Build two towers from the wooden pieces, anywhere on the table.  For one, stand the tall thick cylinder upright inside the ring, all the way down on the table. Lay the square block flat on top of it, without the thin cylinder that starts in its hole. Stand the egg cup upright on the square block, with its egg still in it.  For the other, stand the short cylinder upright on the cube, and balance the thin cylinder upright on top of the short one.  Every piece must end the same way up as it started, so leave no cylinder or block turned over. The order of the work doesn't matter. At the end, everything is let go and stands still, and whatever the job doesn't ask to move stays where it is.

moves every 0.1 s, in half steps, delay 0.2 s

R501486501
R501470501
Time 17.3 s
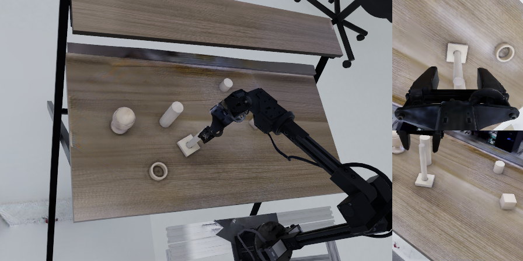C556 R583663329496600501431498428052

R511458514499506499500
R516446531500512497500
R535470569500524497500
R550500599501534496500
R566538620499544496500
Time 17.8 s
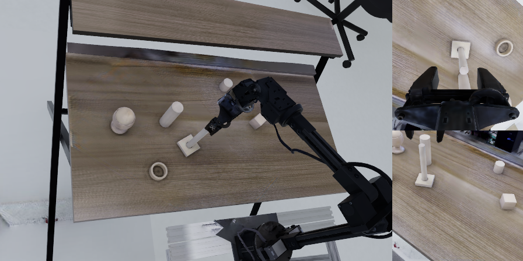C556 R585654335496600501426498433052

R567560627500548497500
R565576626499548496500
R565580623499544496500
R559580604496540496500
R553578590493536496500
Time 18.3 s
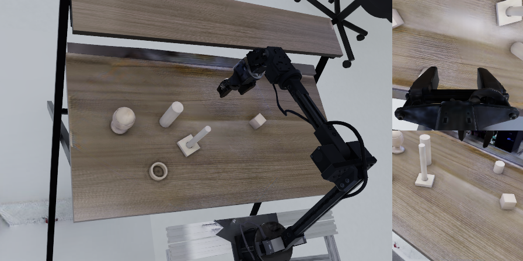C556 R600667365499600501406499465052

R540564562494524497500
R528552540496516496500
R515534522497510497500
R507522513501504499500
R503512506
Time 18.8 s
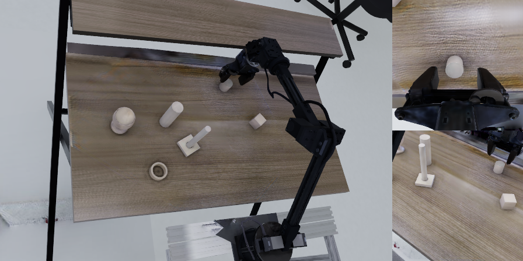C556 R608680380500600501401500484052

R503504503
hold
hold
hold
hold
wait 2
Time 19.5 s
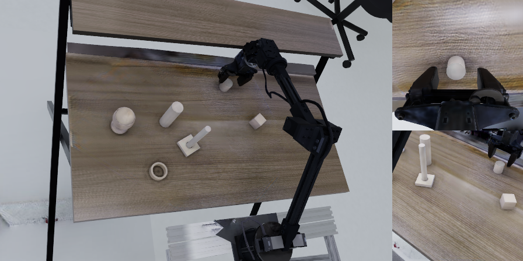C556 R608682381500600500401500485052

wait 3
R499510496499502501500
R499518490497502503500
R499526493
R499530493
R499532496
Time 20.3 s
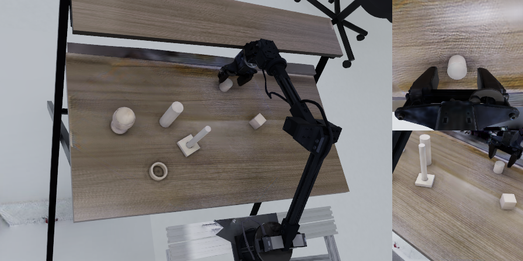C556 R608684381501600501401501486052

R499532496
R499526496
R499516496
R499508496499500501460
R499504496499498501460
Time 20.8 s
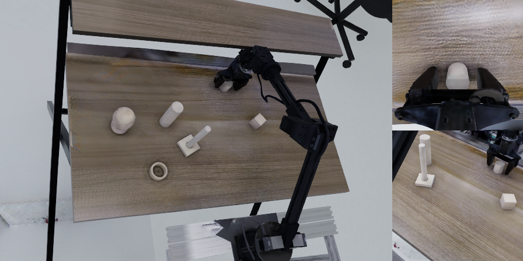C556 R608689381501600501401501486052

R497502497499498501462
R499500496499500501473
R497502497499500501473
R499502499500500500473
R499482499
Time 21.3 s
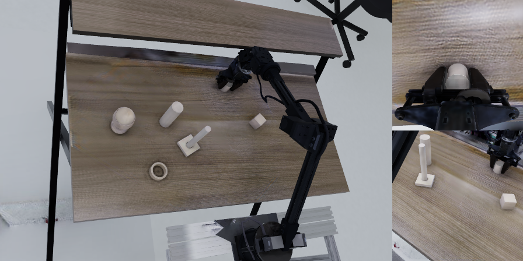C556 R608690381501600501401501486028

R500462500
R517454483501504499490
R536448468503510500490
R569450439503520500490
R593458421504530501490
R595466417501528501490
R588472427503526500490
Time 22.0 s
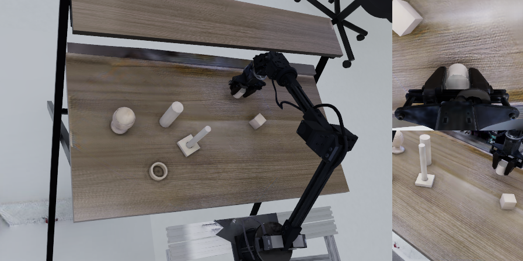C556 R620681368501600499400501496028

R560490447504518501490
R540502467504512501490
R516514485
R504518496500502500490
R497510500
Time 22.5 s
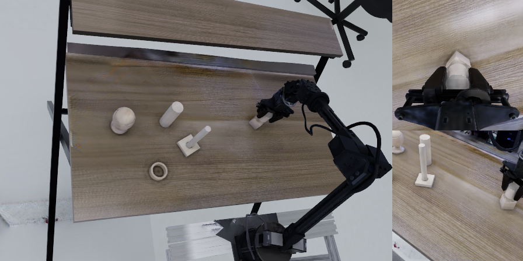C556 R634681356501600500401501511028

hold
hold
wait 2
R494500506
R490500510501500499490
R491506503
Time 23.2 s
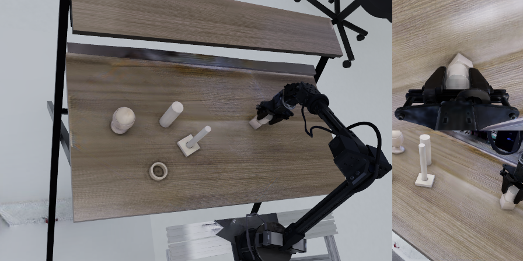C556 R634682356501600500401501511028

R493508496499500499490
R496506496
hold
R496502501500498500525
R496502499500498500525
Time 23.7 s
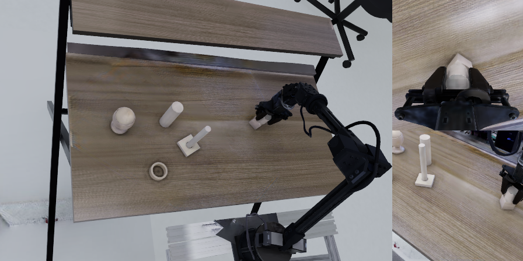C556 R634682357501600500401501512028

R499486501500498500520
R500468503
R496442504501496499500
R493422504504494499500
R458410496506484500500
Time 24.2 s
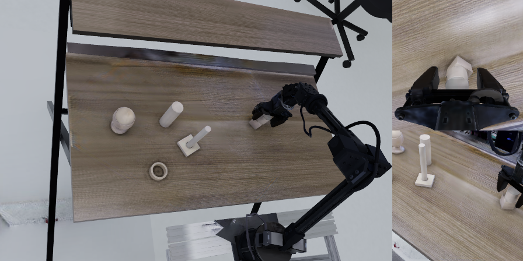C556 R633680356501600498401501512051

R425410489504476501500
R384432481501464501500
R362454472501456501500
R349476470501450501500
R346484473501450501500
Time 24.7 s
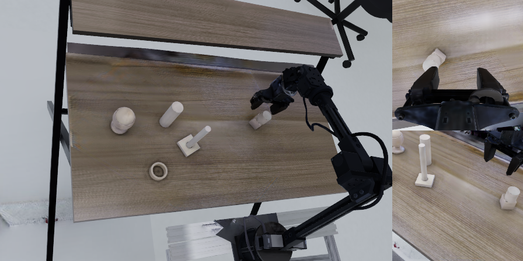C556 R614663353501600499401501489051

R348492472500448500500
R346500470500448500500
R362510469499452501500
R378516471499458501500
R413520481500472500500
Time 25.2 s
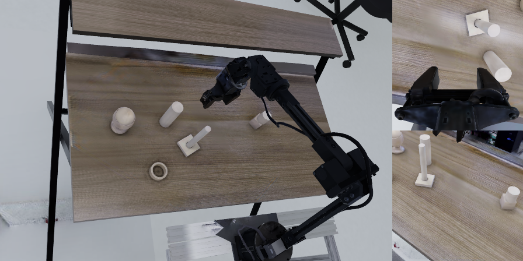C556 R578662347500600501413500451051

R438522490501480501500
R469522494500488500500
R489520494499492499500
R494510497
R496502499
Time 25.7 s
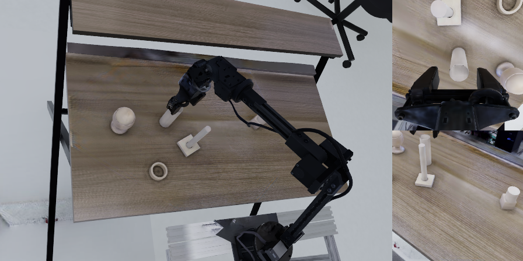C556 R566667344500600500421500439051

hold
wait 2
R500504503
R501512504501500501500
R501522504
R503530503
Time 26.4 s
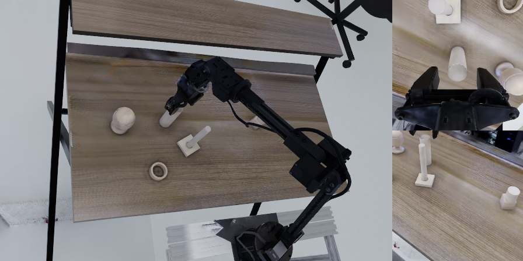C556 R565668344499600502422500438051

R504532501
R504534499
R503522500
R503514500
R503506500499500499460
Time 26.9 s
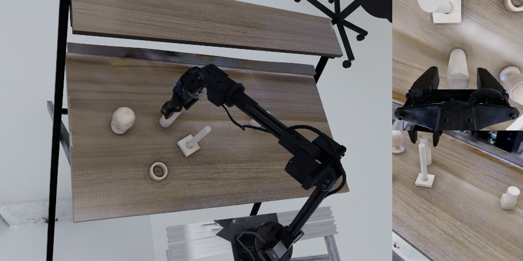C556 R565675344500600501422501438051

R503502500499502499460
R503500500499502499463
R503500500499500499472
R501500501500500500472
R503502500500500500472
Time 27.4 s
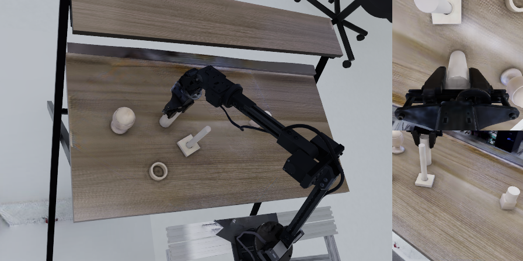C556 R565676344500600501422501438029

R501482499
R499462499
R498456466507490504490
R497450439514482512490
R494450398518470516490
R491456373521464519490
R493472371518466519490
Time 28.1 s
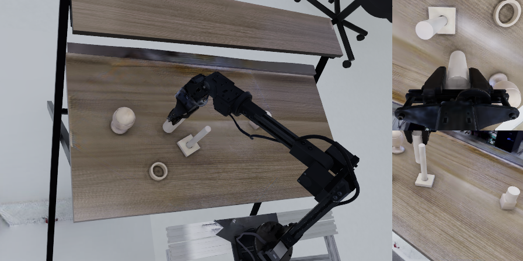C556 R566669333496600506428501431029

R494482384518468519490
R494504422511478514490
R495518452505488509490
R498522480
R499520490
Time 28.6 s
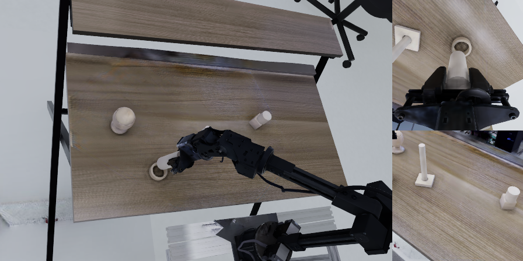C556 R565668310482597513445501417029

R499510499
hold
hold
hold
R499506501
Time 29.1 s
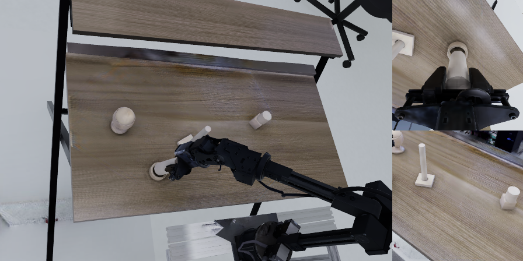C556 R565670309481597514445501416029

R500514503
R503516500
R503512497
R500504500496500493490
R497500503492500486490
R493500504488500481490
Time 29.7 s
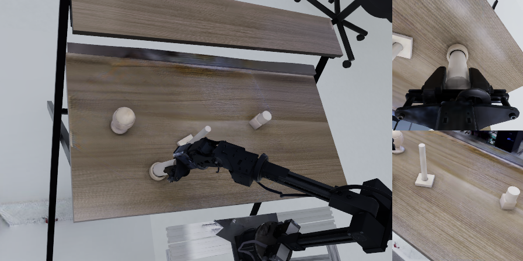C556 R565673309482597513445501416029

R484498507488498484490
R490502504492498491490
R496500501
hold
hold
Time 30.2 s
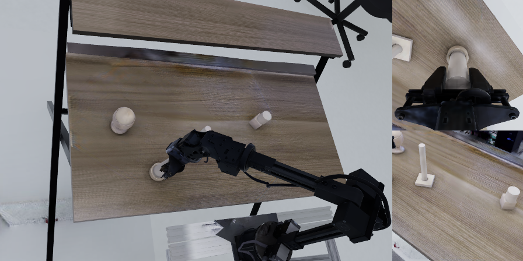C556 R563674310492599506445501416029

hold
hold
hold
hold
R497504503496500490490
R491508505493500484490
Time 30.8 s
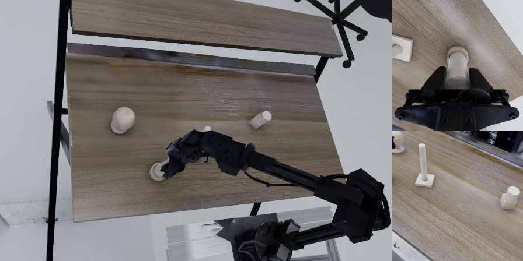C556 R563674309493600506446501416029

R493516504496500490490
R499520499
R501514499
R500508500
R500506500500500500524
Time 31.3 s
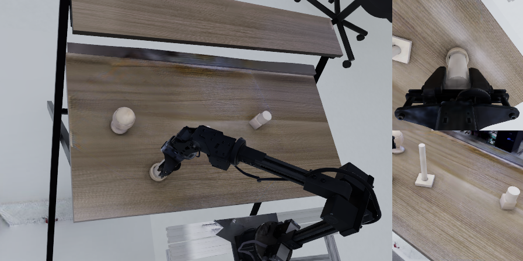C556 R562675310499600502446501416029

R500504500500500500524
R499488501501500501520
R497474503
R499456501
R499440501
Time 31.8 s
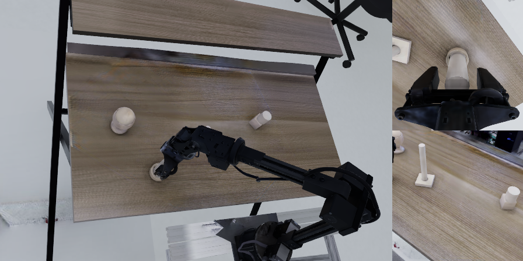C556 R562675310500600501446501416051

R510422513501508504500
R522412526501514504500
R548428556503528503500
R571452582501542501500
R576482588501546501500
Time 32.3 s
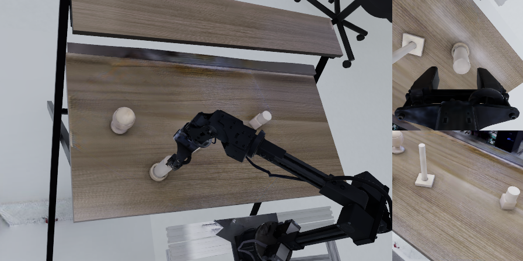C556 R566658314499600501440500420051

R570502585501542501500
R553520558500528500500
R538530533499518499500
R518530516499510499500
R510526507
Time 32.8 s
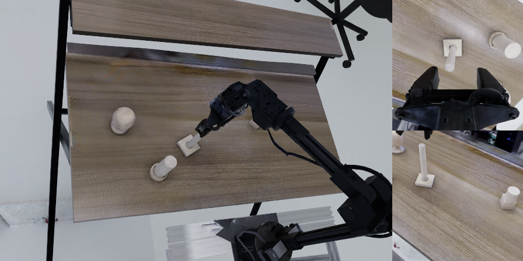C556 R580657330499600502420500440051

R504516504
R504508501
R504504501
R503504503
R503504503
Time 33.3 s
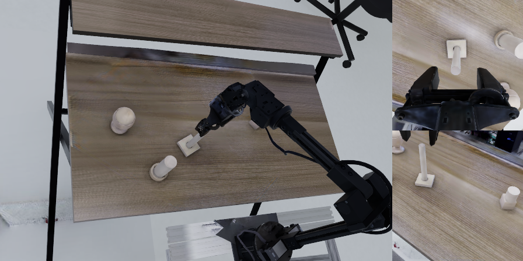C556 R581660330500600501419500441051

R504506501
hold
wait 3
R500504500
R501508501500504500500
R501520499
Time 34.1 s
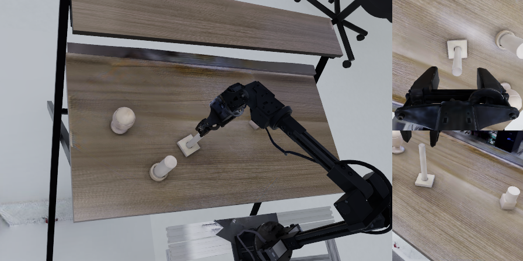C556 R581660331500600501419500442051

R503530500
R501534499
R501534499
R500524500
R500514500
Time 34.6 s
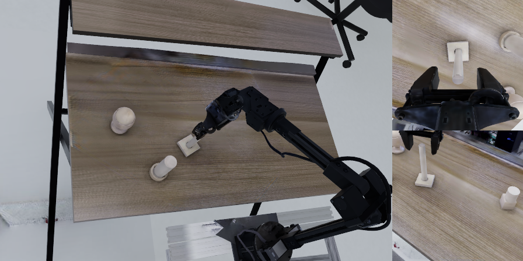C556 R581667331500600501419501442051

R499506499500500500460
R499502499500500500460
R499500499500500500462
R499500499500500500482
R500500500500500500487
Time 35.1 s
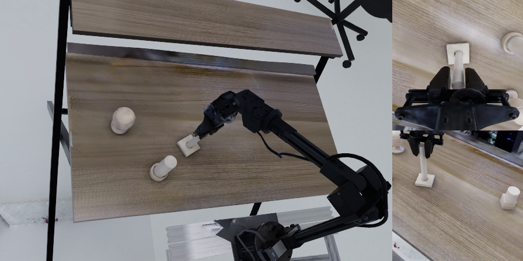C556 R581669331500600501418500442014

R499500499500498500487
R497484500500498500487
R497468500
R510456507501504501490
R521448513503508500490
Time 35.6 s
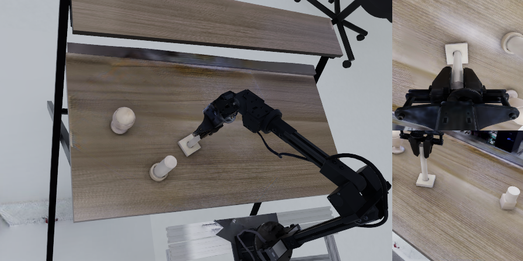C556 R582668330501600499418500442014

R560446531503522500490
R592448547503536503490
R619454560501548501490
R630460566500552500490
R636464566500554500490
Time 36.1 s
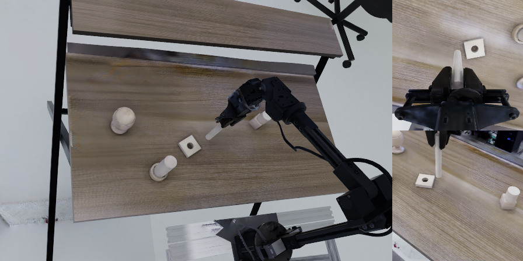C556 R597657338500600500408500461014

R639466566500556500490
R628478558500550500490
R615486553500546500490
R581498538500532500490
R559508529503522500490
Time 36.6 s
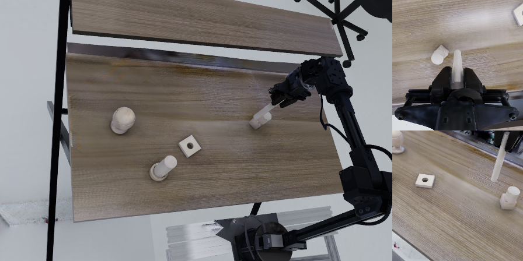C556 R627650353500600502400500502014

R529516510500512500490
R510520499
R501510499
hold
hold
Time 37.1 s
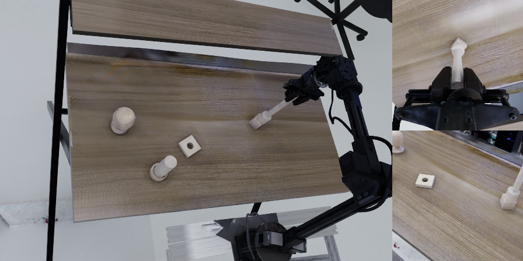C556 R634653356500600501401500511014

hold
R497504500499498499490
R493508498
R494508500
R497508500
R497504500500498500539
R496502501500498500539
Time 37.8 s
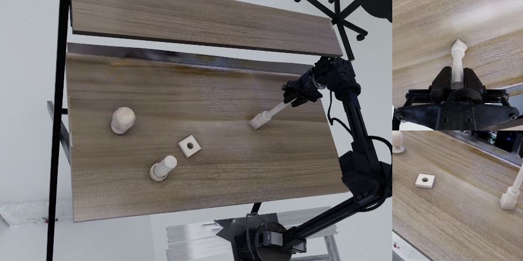C556 R634654356500600501401500511014

R497486500500498500530
R497466500503498500511
R497444497
R497424497
R480424485503488500500
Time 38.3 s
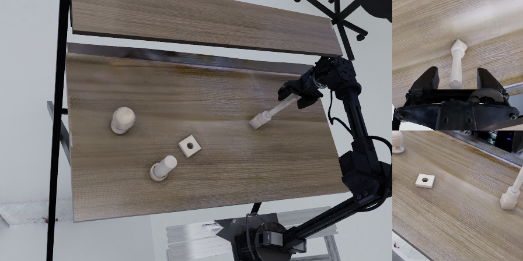C556 R634651356500600500401500511051

R467434474501480499500
R439482456501466499500
R415524443503456500500
R401564434500452500500
R395580437500452500500
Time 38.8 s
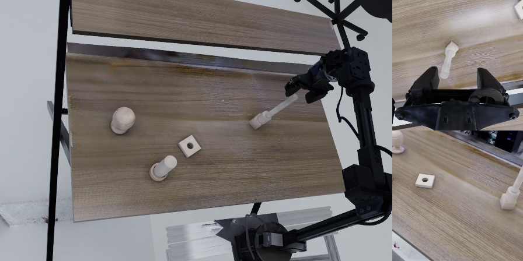C556 R624643349500600501400500494051

R394594441499452499500
R395598446499450499500
R396600450497454500500
R395604454497456500500
R407600461496462499500
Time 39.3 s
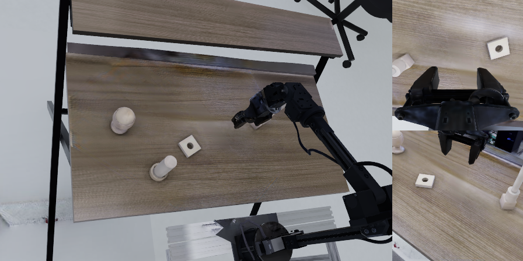C556 R600665336499600503409501459051

R417592466494464497500
R442568478497474497500
R461552482497482497500
R479532490499490499500
R487522493
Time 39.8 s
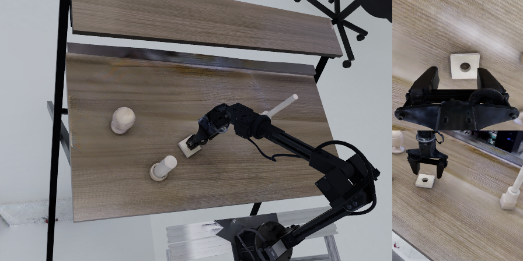C556 R584684331500600502422501438051

R493510496
R496504496
R497500497
R497500497
R497502497
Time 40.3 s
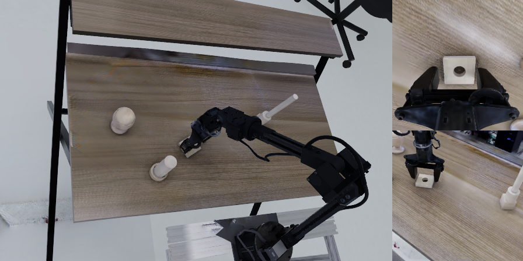C556 R582687330500600501423501436051

R497500497
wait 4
R499506499
R499510499499496501500
R497514497
R499516499
R500516497
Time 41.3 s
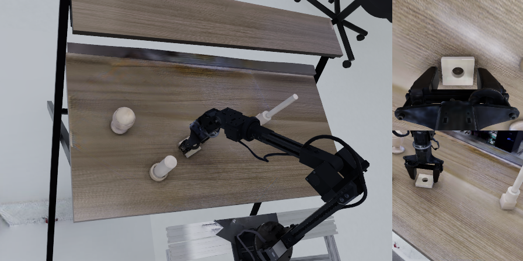C556 R582689330500600501424501435051

R500514497
R500508500
hold
R500500500500500500460
R499500501500502500460
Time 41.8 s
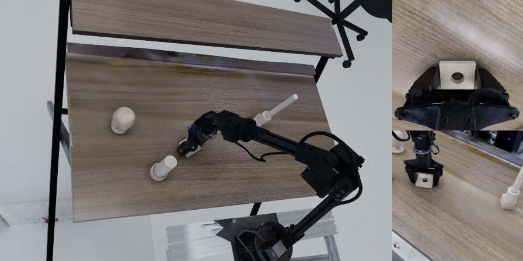C556 R582691330500600501424501435051

R500500503500502500460
R501498501500502500460
R500498500500502500460
hold
R500484503
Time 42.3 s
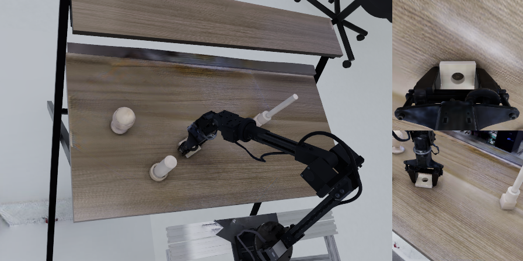C556 R582691330500600501424501435045

R500468503
R497438497500498500490
R493410498503496500490
R476388484504490501490
R462378470504486504490
R443402447504478504490
R429428432506470503490
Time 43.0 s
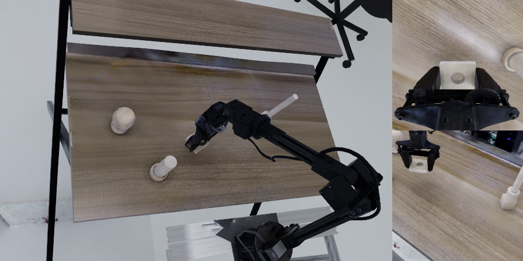C556 R579671326501600498427500431045

R422468425503468503490
R425494431503470503490
R454516450500480500490
R478532468500488497490
R493532487
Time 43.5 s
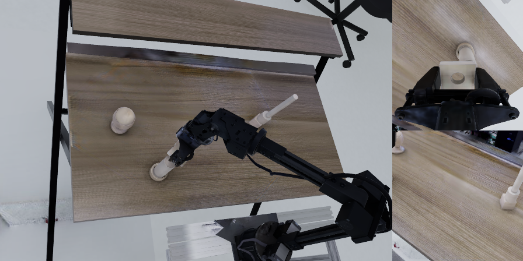C556 R563664311499600500445500417045

R500524494
R501510499
hold
hold
hold
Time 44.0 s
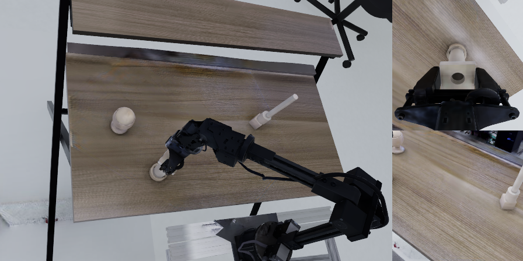C556 R562668310499600501446500416045

R504506501
R507510504500498500490
R506508503
R504504504
R503502503501498499514
R503502503501498499508
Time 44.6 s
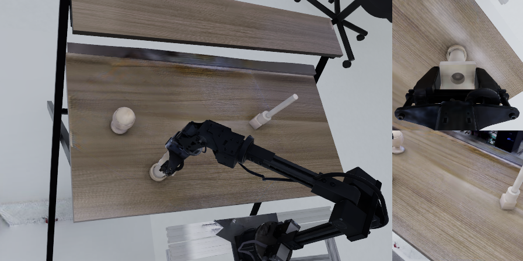C556 R562669310499600501446500416045

R500486503501498501507
R500472503
R493462513500500500500
R484458521500502500500
R457474550501506501500
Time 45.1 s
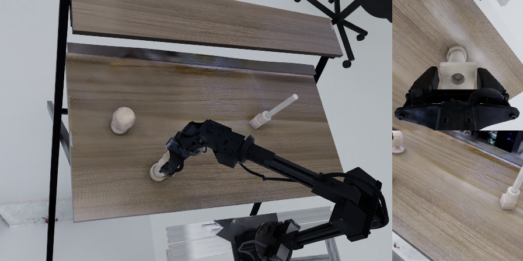C556 R562667310500600500446500416051

R438494577501510499500
R436520584499510496500
R440534579499510496500
R458536560500508497500
R471536542501506499500
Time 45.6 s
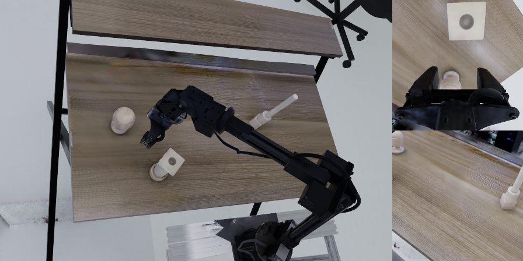C556 R547665325498600501442500418051

R490528521
R501522510500504497500
R505512509
R504504507
R504500507
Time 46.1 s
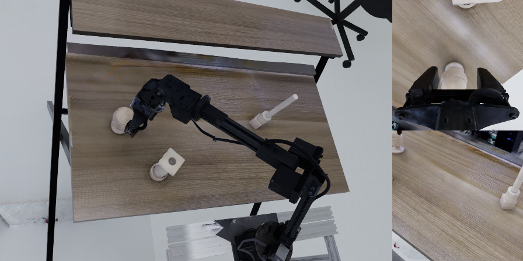C556 R543671329500600500441500419051

R503498509
R503498509
R503498509
R503498506
hold
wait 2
